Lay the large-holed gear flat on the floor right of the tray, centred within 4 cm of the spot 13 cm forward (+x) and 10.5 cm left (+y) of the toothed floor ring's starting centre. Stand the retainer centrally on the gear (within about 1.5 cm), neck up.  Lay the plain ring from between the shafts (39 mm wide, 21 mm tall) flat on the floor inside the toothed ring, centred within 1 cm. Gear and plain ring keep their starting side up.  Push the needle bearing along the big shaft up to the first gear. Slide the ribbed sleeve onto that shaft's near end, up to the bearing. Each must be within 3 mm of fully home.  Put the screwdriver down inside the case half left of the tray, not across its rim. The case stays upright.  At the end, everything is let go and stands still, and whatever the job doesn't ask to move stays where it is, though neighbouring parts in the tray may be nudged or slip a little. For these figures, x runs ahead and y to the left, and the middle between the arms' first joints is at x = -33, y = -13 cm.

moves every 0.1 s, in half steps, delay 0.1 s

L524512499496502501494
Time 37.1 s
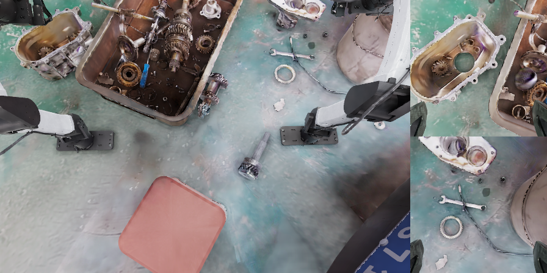C574 R601651384498589546600501503098 L380650380500587549600500501098

L550524495493504504494
L569532495491506504486
L570530493493502506488
L566524494495498507494
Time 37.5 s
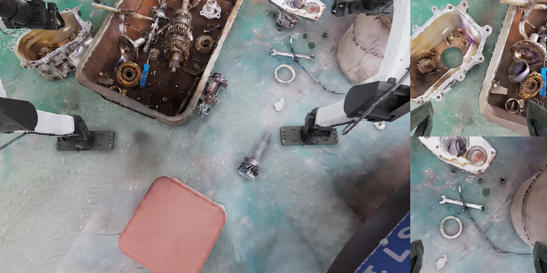C574 R601651384498589546600501503098 L390656380503591542600500493084

L564524492495496507489
L564526494497496507489
L565528496497496507495
L565534498495496507489
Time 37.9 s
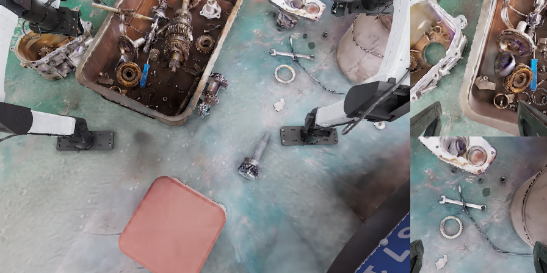C574 R601651384498589546600501503098 L403661378502593537599503488071

L564538501493494508489
L564542502493494508495
L560548501495494507491
L558552502497492507491
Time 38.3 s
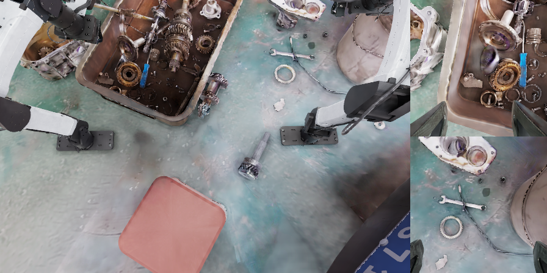C574 R601651384498589546600501503098 L415668377499595532599506484058

L553556499495492507495
L553558501498490509490
L551560499498490509490
L551562499497490507500
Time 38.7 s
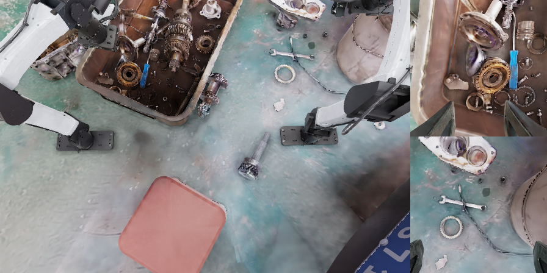C574 R601651384498589546600501503098 L425678376496596528598509484044

L549562500497490507491
L545556498499492506491
L539548500499492506500
L533538499501494506500
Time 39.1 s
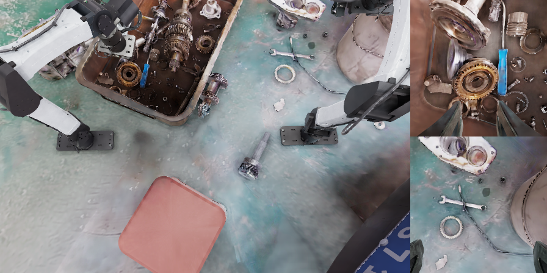C574 R601651384498589546600501503098 L434689375492597525598512485034

L521526504503494503500
L517522502503496503494
L515518503503496503494
L517520502
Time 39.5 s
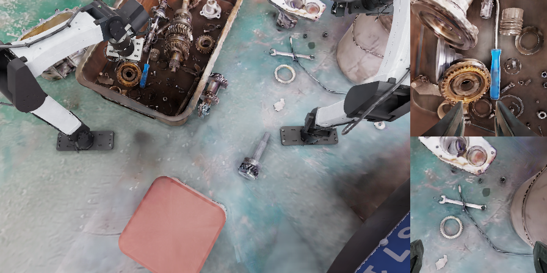C574 R601651384498589546600501503098 L438694375491597524598513486029

L515518501
L513516501
L513516501501498504500
L513516503
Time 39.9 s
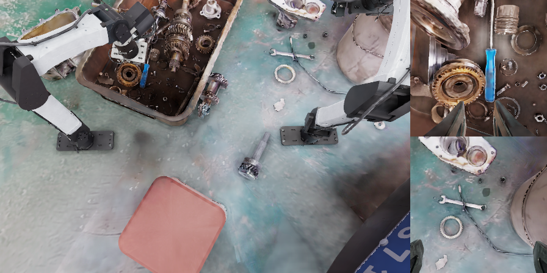C574 R601651384498589546600501503098 L440696374490597523598513486028

L513514503
L511506504
L509502504
L507500505
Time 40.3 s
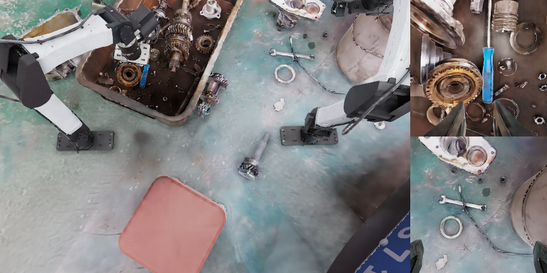C574 R601651384498589546600501503098 L441698374489597522598514486028

L505500505
L505500505
L505500505
L503500505
L503498503
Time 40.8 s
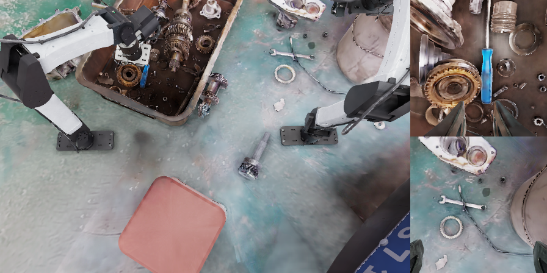C574 R601651384498589546600501503098 L441699374489597523598514487028

L501498504
hold
hold
hold
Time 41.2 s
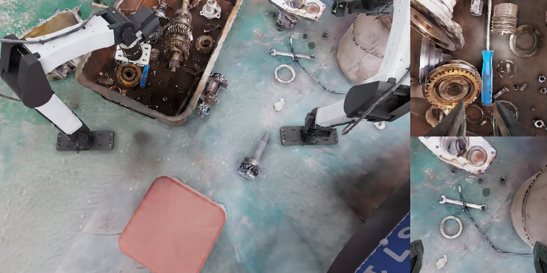C574 R601651384498589546600501503098 L441699374488597523598515487028

hold
L504512518495498503500
L507528533489498504500
L508542547483498506500
L505540550480498504500
L503532544480498502500
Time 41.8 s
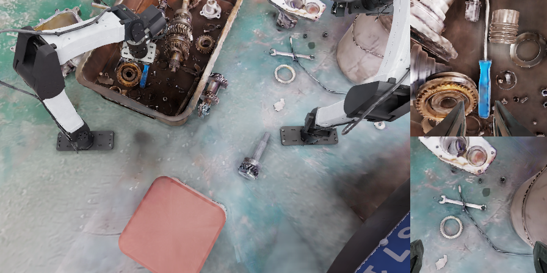C574 R601651384498589546600501503098 L443705380484597518597519488028

L505528532484500499500
L504526520487502497500
L503524514489502496500
L501518512491500496500
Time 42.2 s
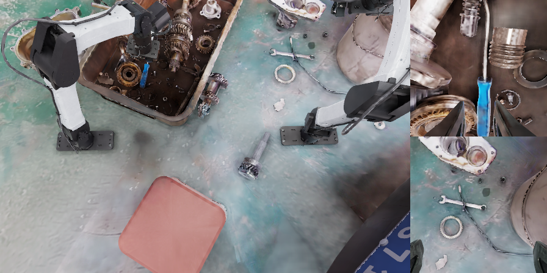C574 R601651384498589546600501503098 L444711384480597511597521487028

L503512512493500495500
L502510510494500493500
L502510508496500493500
L499512504497500495500
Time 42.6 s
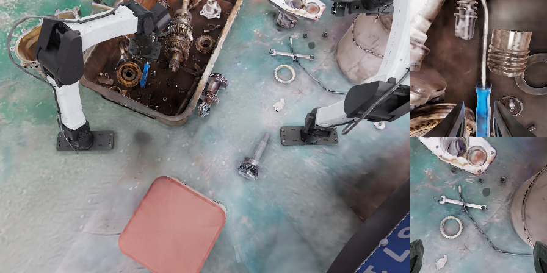C574 R601651384498589546600501503098 L444714385480598509597521486028

L496518499495500495500
L493520495493500497500
L488518490492500500500
L488516490492500500500
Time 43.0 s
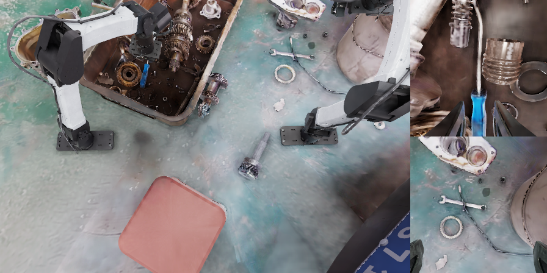C574 R601651384498589546600501503098 L445714386482598511597519487028

L490514492492500500500
L490512492491500498500
L490510492491500498500
L490510492491500498500
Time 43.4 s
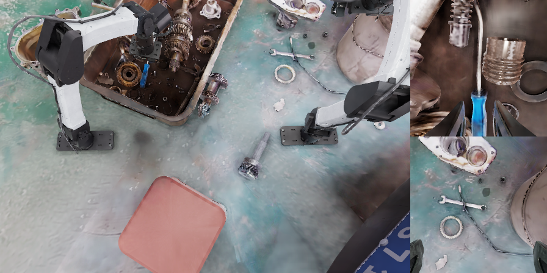C574 R601651384498589546600501503098 L444715386482598510597519486028

L492508493494500499500
L495506495
L497504497
hold
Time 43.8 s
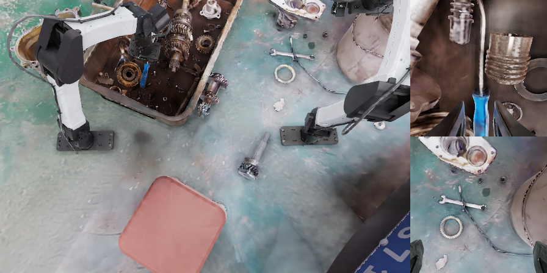C574 R601651384498589546600501503098 L444716385483598508597518486028

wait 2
L498506500
L496510501
L496518501
L498520502
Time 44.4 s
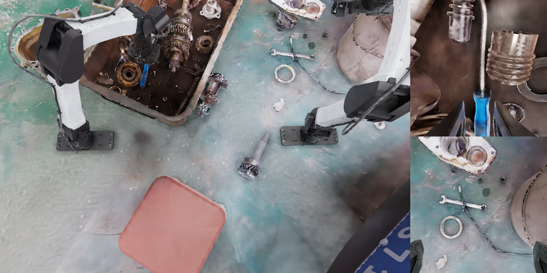C574 R601651384498589546600501503098 L443717385482598507597518486028

L498514502
L500514502
L500514502
L500516500
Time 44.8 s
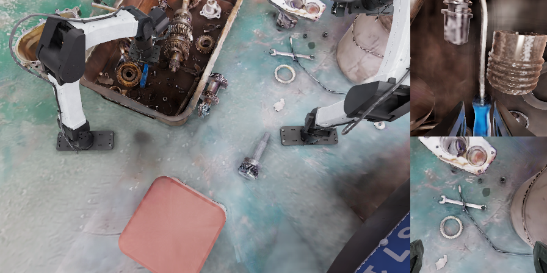C574 R601651384498589546600501503098 L443720385482598507597518486028

L500516500
L502514502
L502508502
L500504500
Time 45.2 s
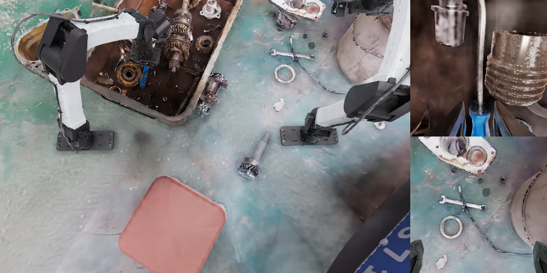C574 R601651384498589546600501503098 L443723385482598507597518486028

hold
hold
hold
L500500502502500500492
L500500502502500500492
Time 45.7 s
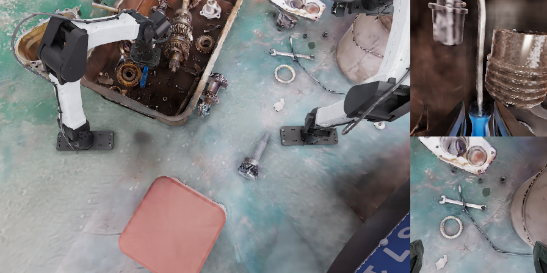C574 R601651384498589546600501503098 L443723385482598506597518486026

L500498502502500500485
L500498502502500500487
L500498502502500502487
L500496502502500502492
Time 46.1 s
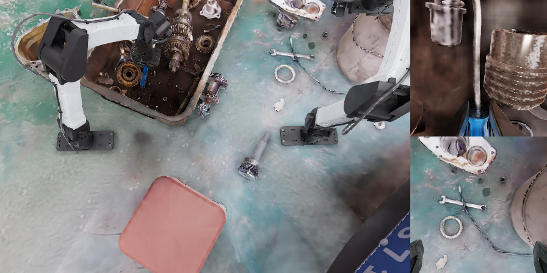C574 R601651384498589546600501503098 L443723385483598507597518486019

L500498502502500502492
L504494499502500500492
L507488496
L512478491
L515468486
L519442484
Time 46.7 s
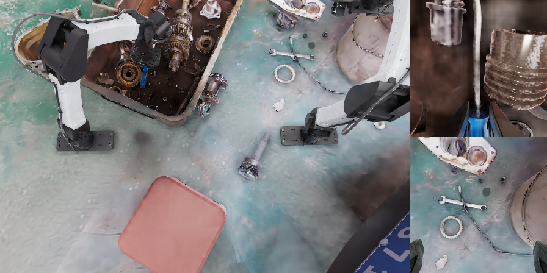C574 R601651384498589546600501503098 L443723384482598506597518486019

L523416485
L520380496509500492490
L514354507514498487490
L501340516518498480490
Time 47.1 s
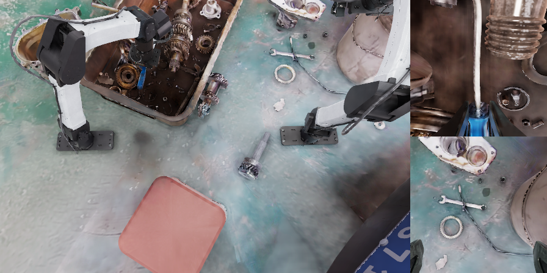C574 R601651384498589546600501503098 L442715379478598501596521485019

L489338523521500473490
L465362526517506474490
L442386527511512475490
L431422523506522480490
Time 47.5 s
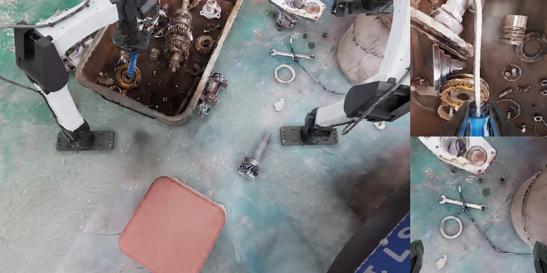C574 R601651384498589546600501503098 L438694382487599508598514487019

L430446519504528483490
L433464512503534487490
L429478505500536490490
L430484507498538490490
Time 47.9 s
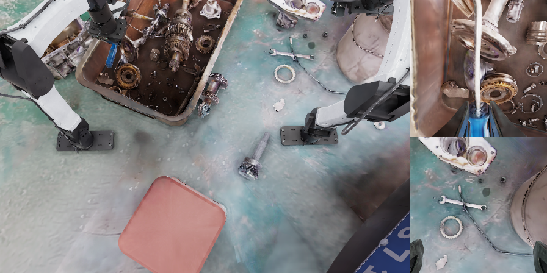C574 R601651384498589546600501503098 L423687386492599510597510479019

L428484507500538490490
L456482505502530491490
L458482503502532491490
L450482507502532489490
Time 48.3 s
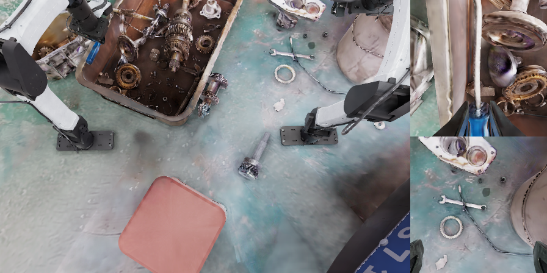C574 R601651384498589546600501503098 L411687388495600508594508467019

L431482511502534489490
L454482506504528491490
L458482505504530491490
L451482509504532491490
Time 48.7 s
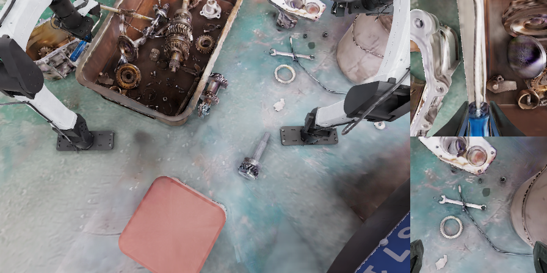C574 R601651384498589546600501503098 L400687390498600507590505457019

L433482512504532491490
L457480511504528491490
L459480517504530491490
L452482523504532489490
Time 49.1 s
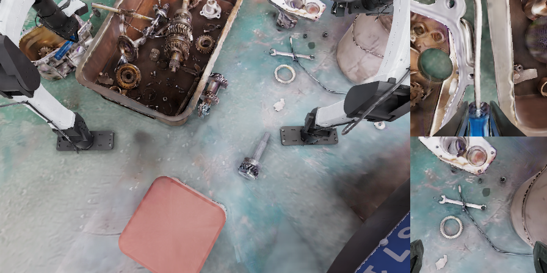C574 R601651384498589546600501503098 L389687390500600506585503447019

L432484527504532489490
L456484522506528490490
L460484521507530492490
L460482523506530490490
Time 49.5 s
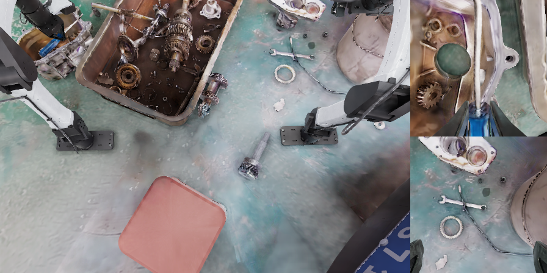C574 R601651384498589546600501503098 L378687392503600505579501438019

L450482525506526490490
L456484522507524492490
L477484517509520492490
L483484518509518492490
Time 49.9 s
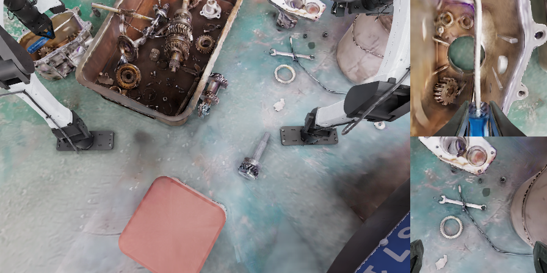C574 R601651384498589546600501503098 L369687394505600504572500431019

L485484517507516492490
L483484518507514492490
L487486515507512492490
L489484517507510492490
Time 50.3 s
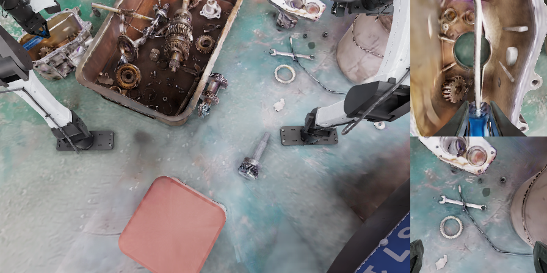C574 R601651384498589546600501503098 L365687395506600504567499426019

L491484516507508492490
L489486517507508492490
L491486514507508492490
L497486513507506492490
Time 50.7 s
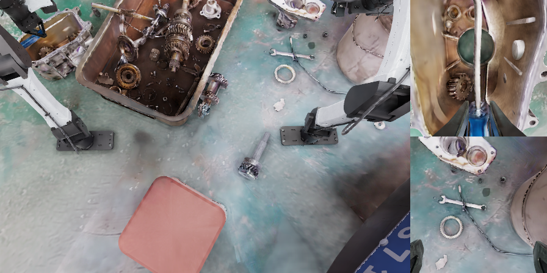C574 R601651384498589546600501503098 L362687395506600503565498424019

L503486514507504492490
L507484513507502492490
L507484513509502494490
L506486511509502494490
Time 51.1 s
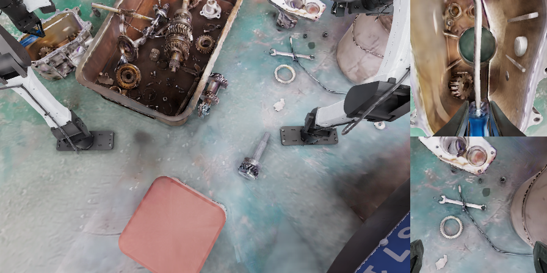C574 R601651384498589546600501503098 L361687396507600503563498423019

L506486511507500492490
L506486509505500495490
L504490507
hold
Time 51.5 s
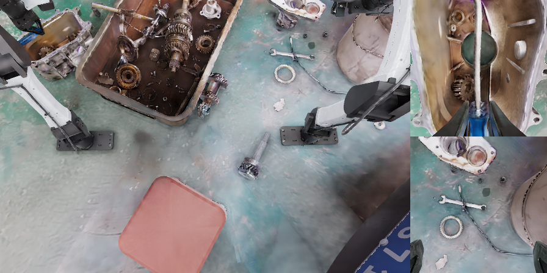C574 R601651384498589546600501503098 L361685397509599506563499423019

hold
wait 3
L498514502
L499528504
L500556502
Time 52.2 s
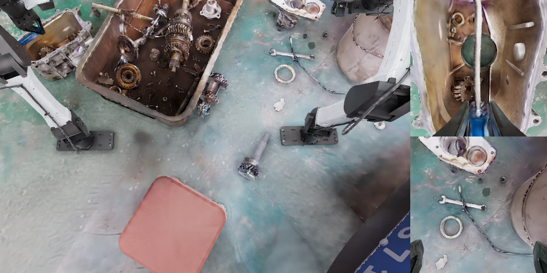C574 R601651384498589546600501503098 L362685398509599507563499423019

L505580495
L508592488493498497490
L507592486
L507568484
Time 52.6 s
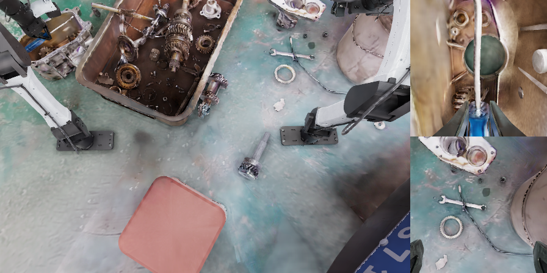C574 R601651384498589546600501503098 L361697399509599507563500423019

L509560484
L506558489
L507560486
L507550486
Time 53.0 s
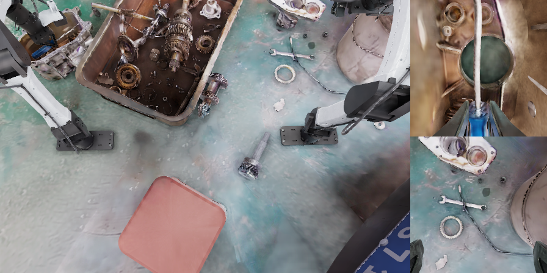C574 R601651384498589546600501503098 L361706399509599508563500423019

L507544486
L507540486
L507538486
L507536486
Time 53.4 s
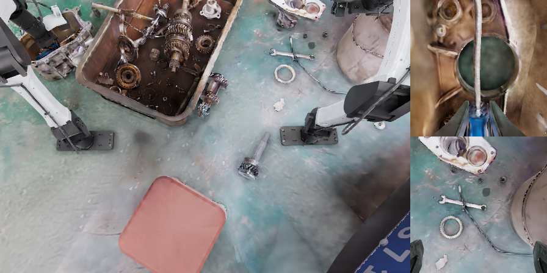C574 R601651384498589546600501503098 L361711399509599507563500423019

L507532486
L507532486
L507534486
L508532488
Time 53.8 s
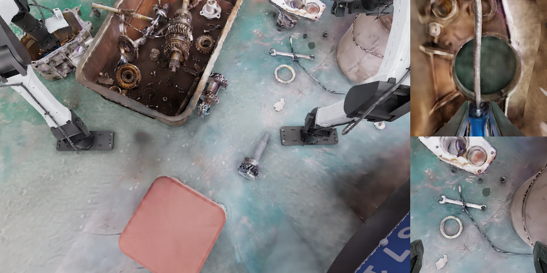C574 R601651384498589546600501503098 L361713398509599507563500423019

L506530489
L506526489
L506524489
L506524489
L506524489
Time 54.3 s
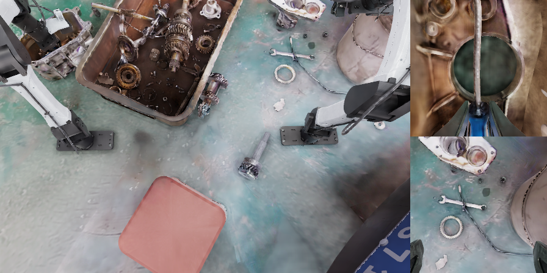C574 R601651384498589546600501503098 L361715398509599507564500423019

L506518490
L503506495
hold
hold
